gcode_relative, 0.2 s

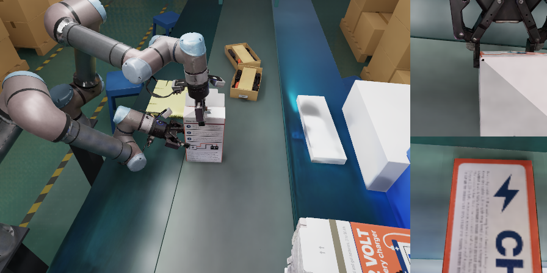R 607 210 112, 90 8 -43, -9 100 0, 69. L 673 180 275, 10 1 -99, -10 100 0, 87. Camera 789 -594 961, -10 70 -71, 99 14 0

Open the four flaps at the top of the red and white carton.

T1 G91 G1 X0.0 Y0.0 Z0.0 A0.0 B0.0 C0.0 S28.7
T2 G91 G1 X3.4 Y0.0 Z0.2
